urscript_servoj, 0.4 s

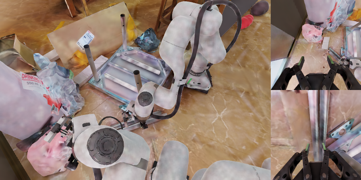R joints 47 25 20 -123 -21 144 42, 221 129 61, 5 -4 -100, 69 -73 7, 49. L joints 5 -63 6 -160 1 127 10, 351 441 412, 50 0 -87, 0 -100 0, 85. Camera 100 490 1024, 22 -50 -84, -92 -40 0
servoj([0.8232, 0.4332, 0.3559, -2.1516, -0.3662, 2.5104, 0.7267]) # right
rq_move(111) # right
servoj([0.0867, -1.0979, 0.1001, -2.7882, 0.0162, 2.2090, 0.1822]) # left
rq_move(2) # left

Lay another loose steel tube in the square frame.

servoj([0.7748, 0.4063, 0.4097, -2.1962, -0.2870, 2.5516, 0.6701]) # right
rq_move(0) # left
